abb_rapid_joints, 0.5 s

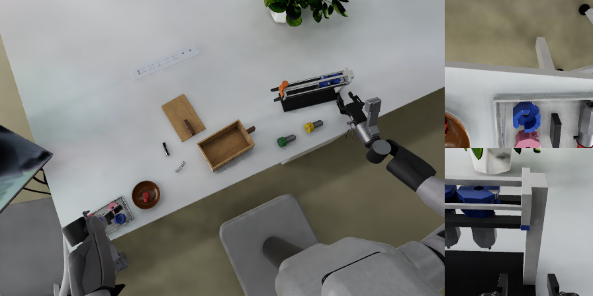R joints -15 55 -18 -88 57 -14 -18, 484 -455 63, 94 -16 -31, -16 -99 0, 39. L joints -102 72 127 -71 75 -54 -2, 434 526 103, 24 2 -97, -12 99 -1, 51. Camera 283 172 1120, 20 -9 -98, -41 -91 0
T_ROB_R: MoveAbsJ [-14.9,55.4,-18.4,-87.7,56.7,-14.4,-18.2], vmax, fine, tool0;
T_ROB_R: g_MoveTo 38.9;
T_ROB_L: MoveAbsJ [-101.7,71.9,127.4,-70.7,75.0,-53.5,-2.2], vmax, fine, tool0;
T_ROB_L: g_MoveTo 51.3;

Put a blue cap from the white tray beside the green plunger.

T_ROB_R: g_MoveTo 40.4;
T_ROB_L: MoveAbsJ [-102.3,72.8,127.7,-70.4,77.7,-53.0,0.4], vmax, fine, tool0;
T_ROB_L: g_MoveTo 50.3;
